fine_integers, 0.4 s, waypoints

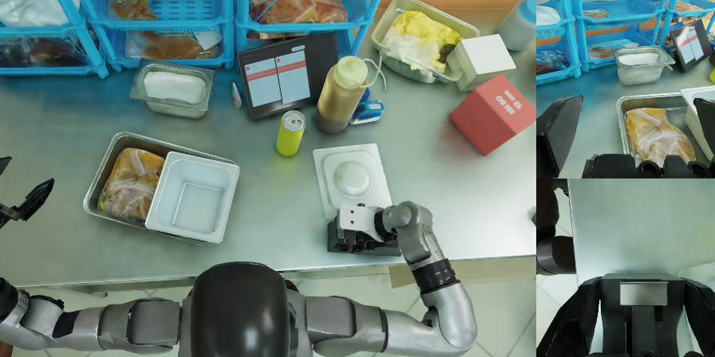R 176 -199 55, 3 55 -84, 100 -8 -1, 57. L 234 353 241, 86 -45 -26, -45 -89 7, 81. Camera -5 5 862, 35 -7 -93, -1 -100 7
17646,-19913,5478,-19753,-18141,-5737,5652,23356,35259,24061,22097,-4621,16685,8140

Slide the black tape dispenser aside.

17573,-19110,5481,-19745,-18125,-5738,1614,23356,35257,24064,22096,-4622,16686,8140
